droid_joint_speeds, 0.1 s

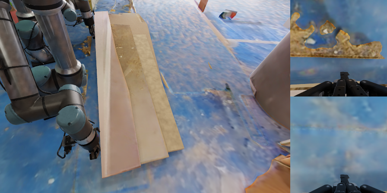R joints -7 -90 139 -142 -82 -78, 126 -611 37, 14 -4 -99, 32 95 0, 0. L joints 81 -87 138 -149 -91 10, 413 295 41, 13 -4 -99, 32 95 0, 0. Camera 127 -884 755, 39 49 -78, 86 -50 11

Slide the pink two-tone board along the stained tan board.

[0.00, 0.00, 0.00, 0.00, 0.00, 0.00, 0.99, 0.00, 0.00, 0.00, 0.00, 0.00, 0.00, 1.00]
